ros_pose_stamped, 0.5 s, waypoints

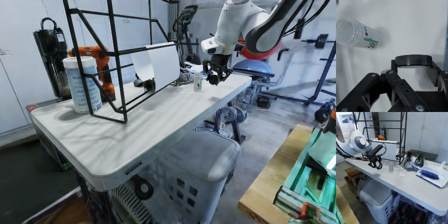R 497 -45 85, 36 -28 -89, -93 -20 -31, 49. Camera 54 635 296, 68 -59 -43, -66 -75 -2
pose: {position: {x: 0.4965, y: -0.0453, z: 0.0849}, orientation: {x: -0.738, y: 0.633, z: -0.232, w: 0.012}}
gripper: {position: 0.0489}

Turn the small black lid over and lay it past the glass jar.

pose: {position: {x: 0.5364, y: -0.0215, z: 0.0612}, orientation: {x: -0.749, y: 0.530, z: -0.368, w: -0.149}}
gripper: {position: 0.0083}
